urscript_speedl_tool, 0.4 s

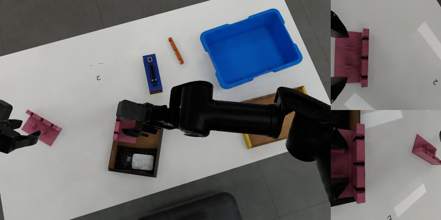R -124 946 188, -60 79 8, 13 0 99, 45. L -448 947 166, 20 90 38, 88 0 -47, 66. Camera 1024, 0 97 24, 100 0 0

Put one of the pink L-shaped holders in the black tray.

speedl(in_tool([-0.032, 0.000, 0.040, -0.02, 0.00, 0.01]), a=5) # right
rq_move(172) # right
speedl(in_tool([0.000, 0.000, 0.000, 0.00, 0.00, 0.00]), a=5) # left
rq_move(80) # left
